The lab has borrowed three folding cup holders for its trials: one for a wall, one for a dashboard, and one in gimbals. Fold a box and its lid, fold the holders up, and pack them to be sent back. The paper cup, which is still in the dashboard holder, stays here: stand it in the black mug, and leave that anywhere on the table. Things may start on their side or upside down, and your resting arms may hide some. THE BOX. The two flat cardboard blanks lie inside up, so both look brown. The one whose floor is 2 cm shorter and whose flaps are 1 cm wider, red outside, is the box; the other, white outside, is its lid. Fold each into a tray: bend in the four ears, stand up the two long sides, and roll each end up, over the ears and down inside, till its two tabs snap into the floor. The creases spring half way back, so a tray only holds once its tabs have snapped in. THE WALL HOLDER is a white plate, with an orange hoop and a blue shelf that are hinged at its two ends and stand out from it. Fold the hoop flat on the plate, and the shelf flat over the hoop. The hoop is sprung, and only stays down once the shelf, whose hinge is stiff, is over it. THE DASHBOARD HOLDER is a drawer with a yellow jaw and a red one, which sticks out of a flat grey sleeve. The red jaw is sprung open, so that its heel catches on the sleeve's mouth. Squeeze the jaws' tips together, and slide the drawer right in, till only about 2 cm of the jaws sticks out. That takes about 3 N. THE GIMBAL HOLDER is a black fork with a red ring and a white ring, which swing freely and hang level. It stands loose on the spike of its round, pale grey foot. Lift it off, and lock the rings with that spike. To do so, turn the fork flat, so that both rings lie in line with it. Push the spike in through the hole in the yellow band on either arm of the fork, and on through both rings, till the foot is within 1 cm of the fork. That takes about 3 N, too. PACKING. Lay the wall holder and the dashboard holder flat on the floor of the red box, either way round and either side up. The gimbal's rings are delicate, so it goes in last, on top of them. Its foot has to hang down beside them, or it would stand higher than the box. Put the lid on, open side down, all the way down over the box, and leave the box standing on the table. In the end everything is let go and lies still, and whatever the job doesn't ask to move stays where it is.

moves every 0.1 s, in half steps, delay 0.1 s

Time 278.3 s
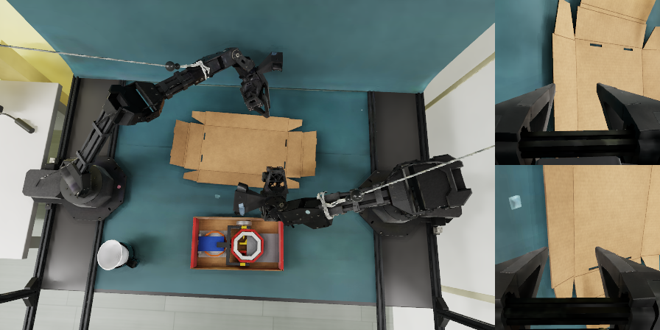C576 R513741296482584550509450586049 L518740354551572453491450414043

R490480500502498506500
R490480500502498506500 L502496496
R490478500502498506500 L502498496
R490478500500498506500
R490478500500498506500 L502498496
R490480500502498506500 L502498496
R490478502502500506500
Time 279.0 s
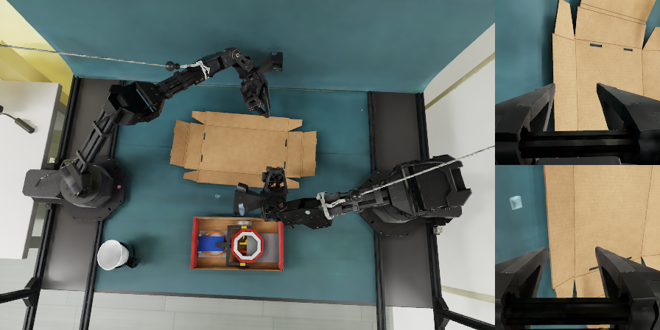C576 R513742296482584551509450586049 L518740354551572453491450414043

R490476502502498506500
R490478500502498506500
R490480500502498506500
R490480500502498506500
R490478500500498506500 L500496502
R490478500500498506500
R490506504498500506508 L502526500
R489532511496500506508 L500556500
R493552514494500506511 L500580500
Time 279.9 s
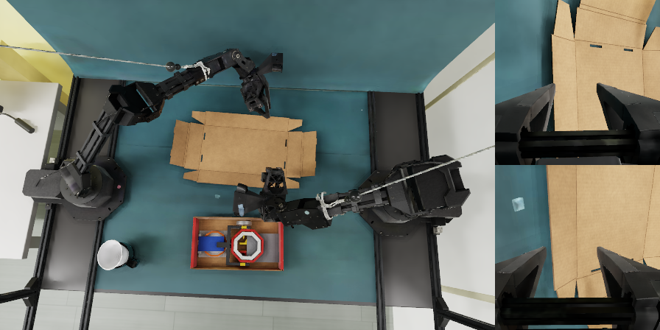C576 R512743295481585550508451587054 L519741354552572453490451413043

R497558520494500504508 L500592498
R499534524496500504494 L500564490496498504491
R501510522498500504491 L499534484496498502491
R499494522500500504485 L497514480498500502489
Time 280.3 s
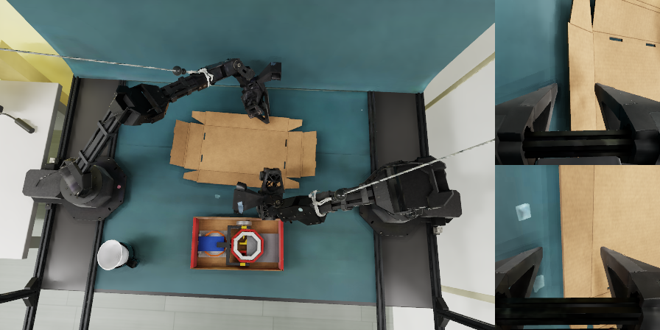C576 R512753297480586546509455589057 L519752353552572453491450414037

R499490522502500504489 L497506480500500500493
R501486518502502504481 L499492486500500500492
R500480508502500502486 L499484488500502500495
R500476502502500502480 L502476490500502500492
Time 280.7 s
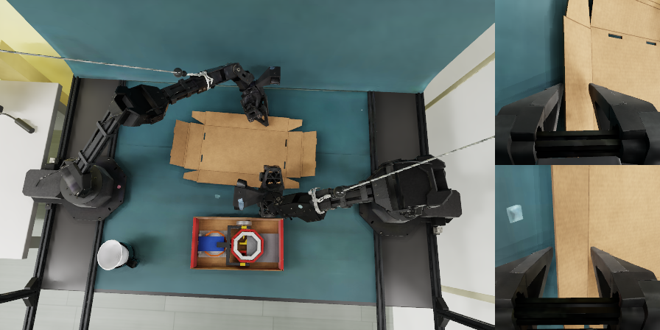C576 R512754299480586546509455589035 L518754351552572453491450414025

R498470500502500504486 L500470496502500500494
R496466506502500506488 L500468494502500500492
R495464512502500506494 L500472490500502500495
R495462516502500506493 L501476488500500500493
